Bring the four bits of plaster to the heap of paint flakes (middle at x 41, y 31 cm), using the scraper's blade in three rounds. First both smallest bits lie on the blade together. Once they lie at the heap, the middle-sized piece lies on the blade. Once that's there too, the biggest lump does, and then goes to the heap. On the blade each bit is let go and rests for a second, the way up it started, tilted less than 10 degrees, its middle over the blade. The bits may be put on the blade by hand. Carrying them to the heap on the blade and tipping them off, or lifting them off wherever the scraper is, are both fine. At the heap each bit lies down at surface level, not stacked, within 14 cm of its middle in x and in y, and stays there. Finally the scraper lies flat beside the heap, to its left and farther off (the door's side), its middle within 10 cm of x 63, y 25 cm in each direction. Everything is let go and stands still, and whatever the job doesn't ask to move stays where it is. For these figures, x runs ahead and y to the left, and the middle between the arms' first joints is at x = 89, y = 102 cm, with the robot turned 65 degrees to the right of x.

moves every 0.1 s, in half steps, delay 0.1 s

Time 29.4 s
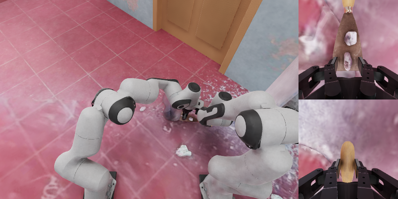C557 R595781385495600501470500405027e598630311 L560780396499600500469500405041e462663350

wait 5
L497484499
L497468499
L497438499
L496412498
L494408494
L490414490
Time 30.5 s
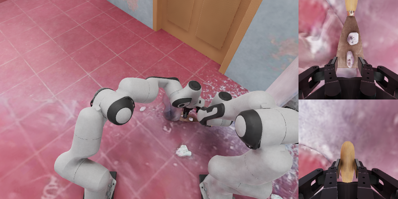C557 R595781385495600501470500405027e598630311 L561772397501600502470503405041e461661349

L489440488495502503500
L489466485493502504500
L489486485493504504500
L489494485490504503500
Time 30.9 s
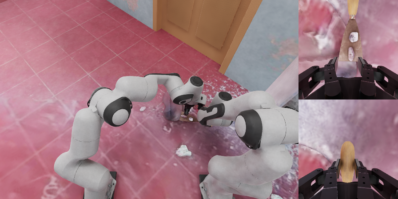C557 R595781385495600501470500405027e598630311 L561765398500600504470504405041e460657346

L489494485492504502500
L492494486492502502500
L494492490494502501500
L496492493
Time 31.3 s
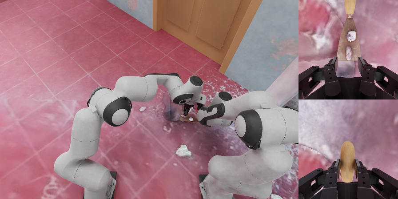C557 R595781385495600501470500405027e598630311 L560765396500600501470501405041e460657346

L498494497
L499494498
hold
hold
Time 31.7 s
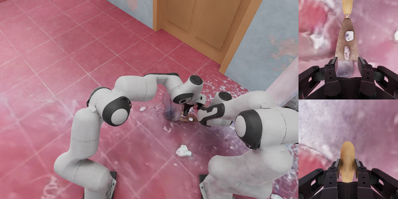C557 R595781385495600501470500405027e598630311 L560764396500600500469500405041e459657346

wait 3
R515500498 L490504503
R531500498500502500490 L481506506
R560500496500510500490 L461508513501492502500
R587500491499516498490 L448510518500486500500
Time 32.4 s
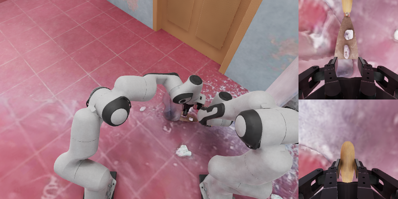C557 R596781385495600501469500405027e598630311 L557765396499600499470499405041e458656346

R582500490499516498490 L454508517502486499500
R590500488497518499490 L454508517503482498500
R591500485497518499490 L454508517505478497500
R598500483497520499490 L452510516505474497500
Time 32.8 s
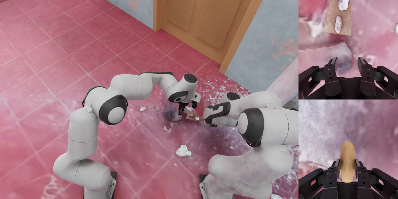C557 R608781384495600502459500409027e601630311 L550766399498600498476498403041e455654346

R577500486497516499490 L464506514505480497500
R579498485497516499490 L462506515505480497500
R582498483496518498490 L461508516504478495500
R595498480496520498490 L455510519504476495500
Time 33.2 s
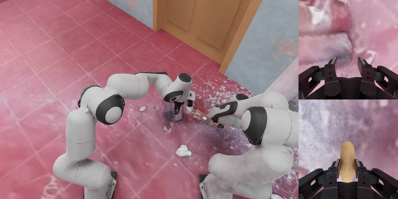C557 R619781381496600502450500413027e603630311 L543767401497600498485498401041e452652345

R579498485496516498490 L465508515504480495500
R583498484496516498490 L462508517505480497505
R588498484495518499490 L462508517505478497505
R599498480495520499490 L455508519505476497500
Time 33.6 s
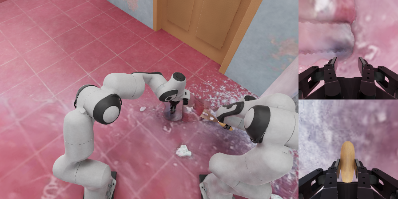C557 R629781379497600502442500418027e605630310 L537768403498600498493497400044e449650345

R581500484495516499490 L467506514505480497500
R583502480493516500490 L463506516507480496500
R586504476493518500490 L462506517507478496500
R597504472491522501490 L455508519505476497500
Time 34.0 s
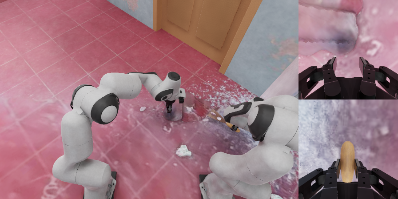C557 R642780376498600503434501425027e608631309 L529770405497600498503498400046e447648344

R579504477492518502490 L467506514504480495500
R582504474492518502490 L466506517504480495505
R584502470492520502490 L464506518506478494505
R593502465491522501490 L456508520507476496500
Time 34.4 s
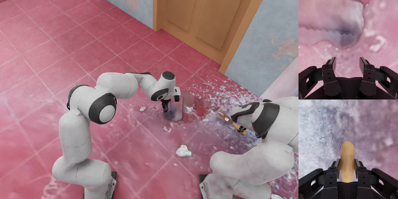C557 R651780373498600503427501432027e611631309 L523771407498600497511498401049e445647343

R577502470491518501490 L468506516505480497500
R580502466491518501490 L465506515505480497500
R583504464492520502490 L464506518505478497500
R591504457492524502490 L458508519505476497500
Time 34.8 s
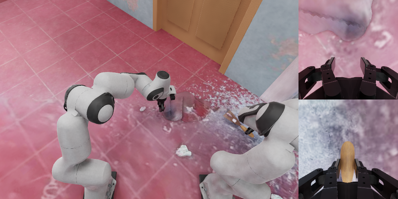C557 R662780368499600503421501439027e615632309 L516772409498600498520498402051e443646342

R574504464492518502490 L469506518505482497500
R577504461492520502490 L466506517505480497506
R579502457490520503490 L464506518507478496506
R589502451490524503490 L458508519507476496500
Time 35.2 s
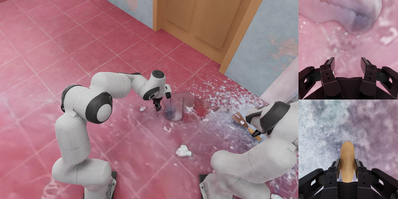C557 R672780363500600503415501448027e618632309 L510773411498600497528498404055e441645342

R574502460492518502490 L468506516507482496500
R575504454492520502490 L466508517505482497500
R577504449492520502490 L464508518505480497500
R584504442490524503490 L459510521505476497500
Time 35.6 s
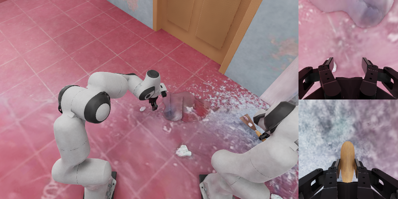C557 R682780358500600502410501456027e621633308 L503774413498600498537499407057e439644341

R570502453490520503490 L472508519505480497500
R572504449490520503490 L470512520505480497500
R572506445493522504490 L470516520507478496500
R580506435493524504490 L464520521507476496500
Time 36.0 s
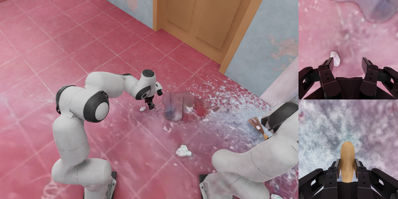C557 R693780351501600501406501467027e625635308 L496776416498600498546499411057e437644341

R566506446493520504490 L472518516505482497500
R567510443493522504490 L469526518505480497500
R567516443493522504490 L470536520505476497500
R560516447494522506490 L474538519505476497500
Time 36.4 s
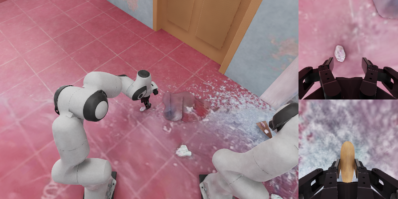C557 R701781344502600500403502475027e628636307 L490779417498600498553499415057e436644342

R554526453494520506490 L480554518504474495500
R546534460494520506490 L489566518504474495500
R532522475483514503490 L502568515504480495500e516534537
R523506487471510503490 L511564515505488497500e521534536
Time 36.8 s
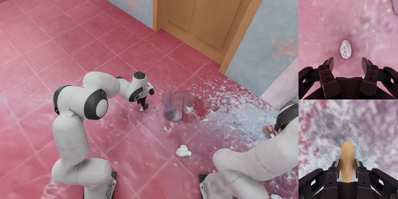C557 R708785337501600499401501485027e632638309 L483785418499600498564499423057e435646344

R516486500461506500490 L519546512505494497500
R514470508455504498490 L521530513505496497500
R515462510457504497490 L519518517505498497500
R516458504457504497490 L515512519506498499500
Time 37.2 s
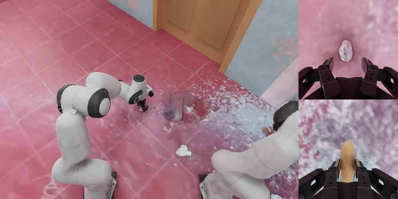C557 R707782340502598482401499486027e632639313 L484790418499600498565499424057e437648346

R520458491459504496490 L515512519506498499500
R523458480460504495490 L514512517
R525462460465504495490 L513512515
R527466443469504495490 L510510513
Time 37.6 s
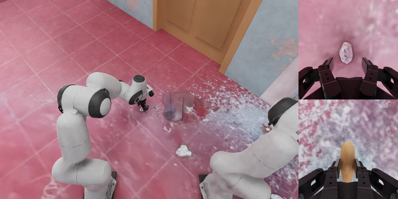C557 R707778342502595469401498486027e629639316 L485790419500600499566500425057e437648346

R529468426477502497490 L506508510
R527470418482502497490 L502504508
R522468423487502498490 L500502504
R514462432492502498490
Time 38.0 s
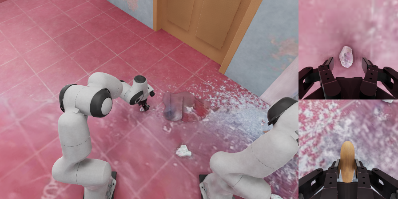C557 R710775334504593462401499487027e629639315 L486791420500600500566500425057e438649348

R506458441496502500490
R502458448 L499496498
R501458453498498501490 L498496497
R499462454 L498496497
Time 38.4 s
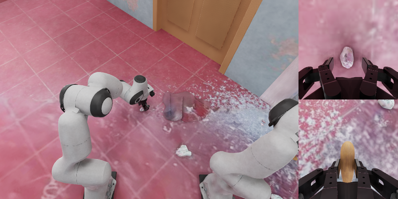C557 R711772331504593463401500488027e628637313 L486791420500600500566501425057e438650348

R499464454499498503490 L498498497
R500466456 L498498497
R500468456 L498498497
R499474462 L498498497
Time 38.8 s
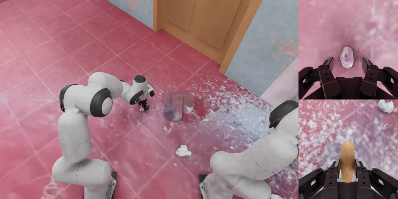C557 R712769328504594465401500488027e626636310 L486791420500600500566501425057e438650348

R497478467 L498498497
R496482470 L498498497
R496484470 L498498497
R498484469 L498498497
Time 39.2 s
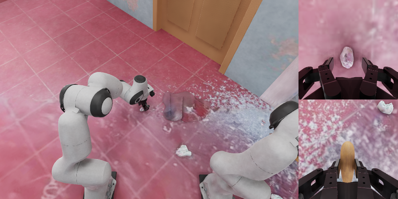C557 R711769328504594466401500488027e626635309 L486791420500600500566501425057e438650348

R499484470 L498498497
R500484472 L498498497
R501488481 L498498497
R498494489 L498498497
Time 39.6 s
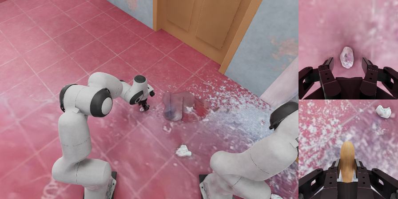C557 R711767325503593464401499488027e625635308 L486791420500600500566500425057e438650348

R499498498 L499496498
L499496498
R501504502
R501504502
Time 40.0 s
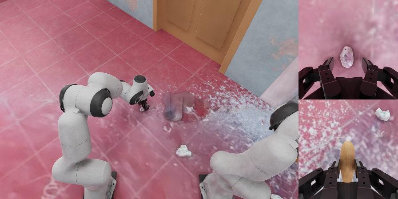C557 R711766324503593463401499487027e625634307 L486791420500600501566501425057e438649348

R502502503
R502502503
R502502503
R502502503
R502502503
R502502503
R502502503 L501514502497490499500
R502502503 L501526506499480498500
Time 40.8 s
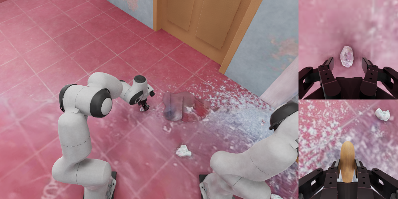C557 R711767324503593463401498487027e625634307 L486791420500600501566501425057e438649348

L501532506499470498500
L503536510499466498500
L506534510499476498500
L510528510499486498500
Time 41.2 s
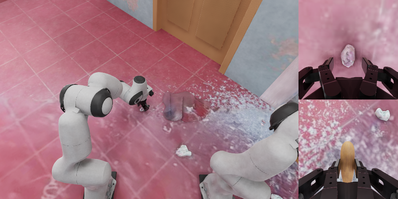C557 R711767324503593463401498487027e625634307 L484793419499600500576501435057e438650348

R495504512 L513522511501492497500
R488504523 L513518515
R469506546503498501490 L513516515501496497460
R453508562503494501490 L512516514501496497460
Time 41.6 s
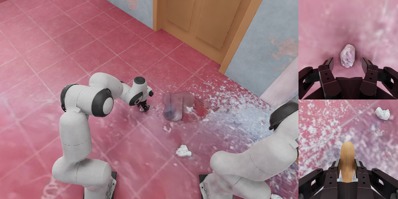C557 R710767326504593463401498486027e624634308 L484794419499600500577501436055e439651349

R455508551 L511516515501498497460
R445508552505492504490 L510514513501498497460
R438508552507488505490 L509512511499498498465
R436506553508486507490 L506510506500500500472
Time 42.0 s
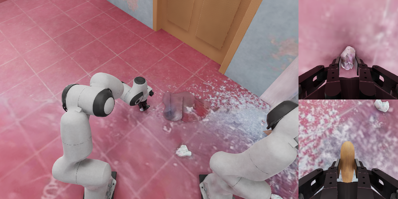C557 R704769336505593464402498480027e623634310 L485795421500600500578500438028e439651349

R427506558511482507490 L504508502500500500472
R421504564514480508490 L501508497498500501472
R424502560516478507490 L498508497
R420502557518478508490 L498508497
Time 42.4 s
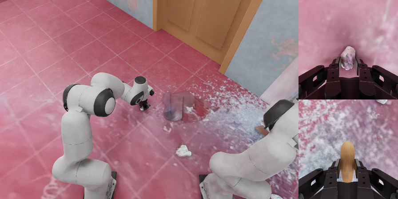C557 R696770344505593465404495472027e621634311 L486795422500600501578501438028e440652350

R417500557518476508490 L498508497
R419500551517478509490 L497508495
R416500551517478509490 L497494495498504501490
R413502553517476509490 L497478495498506501490
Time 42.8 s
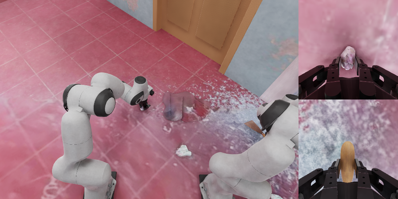C557 R684772354506595470409493459027e617633311 L486795422500600501578501438028e440652350

R417502548516478507490 L497468495498508501490
R413502545516476507490 L505438493498520501490
R412500544516476507490 L510410490498530501490
R415500540516478507490 L511390487498534501490
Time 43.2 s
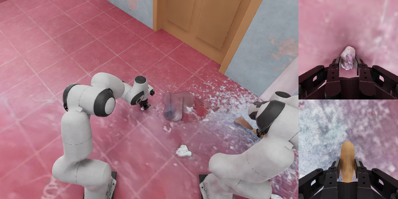C557 R673774362506597475415492448027e614632311 L488793422501600501574500433028e440651348

R412500539517478509490 L522384478499536503490
R411500537517478509490 L533390469499540503490
R413500534516478507490 L541402463499538505490
R411498530514478508490 L554426457499540505490
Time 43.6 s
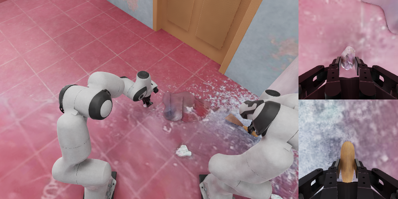C557 R660775369505598479422491438027e611631310 L495780420502600501562500421028e439646344

R409498529514476508490 L563446457499540505490
R410498528514478508490 L564460459499540505490
R409498527516478507490 L569470460499540505490
R410500524516478507490 L571476464499540505490
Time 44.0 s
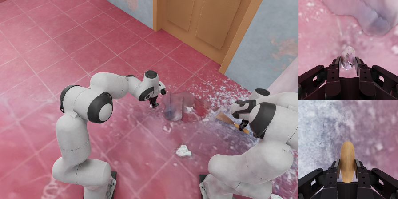C557 R647776374504598483430491429027e608631311 L508775414502600500547499412028e442645341

R412500523516478507490 L570480469501540506490
R411500521514478508490 L574486472501542506490
R410498520514476508490 L575488473501542506490
R413498518514478508490 L573488474501542506490
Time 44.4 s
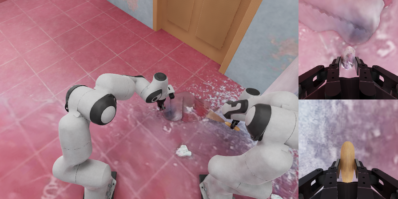C557 R636778378502599487439491422027e606631311 L519774410503600500532499405028e445646342

R412498516516478507490 L576488475501542506490
R411498514516478507490 L577486477501542506490
R414498510516478507490 L577486477501540506490
R413498509514478508490 L578486478501540506490e539520503
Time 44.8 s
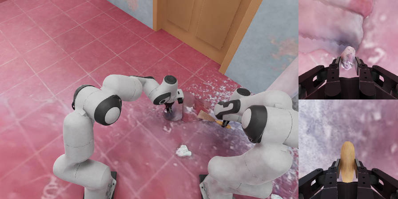C557 R620779382500600492450493414027e603630311 L534775404502600500512499401028e451650343

R413498509514478508490 L580486479501542506490e541522504
R417498508515478505490 L577484481501542506490
R427498505514480504490 L573484483503540505490
R439498503512484505490 L563484489503536505490
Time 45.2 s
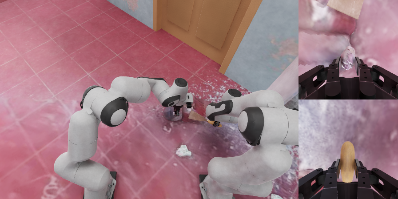C557 R607780384497600495461494408027e600630312 L548775398503600499494499400028e457654344

R452498500512488505490 L552484493503532505490
R465496499511490503490 L542484497503528505490
R474496499508492502490 L534482499503524505490
R481496499508494502490 L526480501503520505490
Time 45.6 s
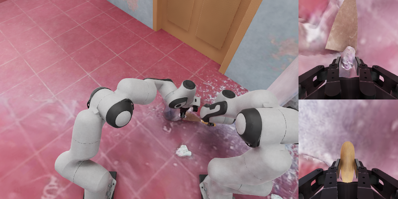C557 R599780384495600497468496406027e598630312 L557776396502600499481499402028e462657345

R486496499508496502490 L520478502503518505490
R488498500508496502490 L515478503503516505490
R489498497508498502490 L513478502503514505490
R489498497508498502490 L513478502503514505490
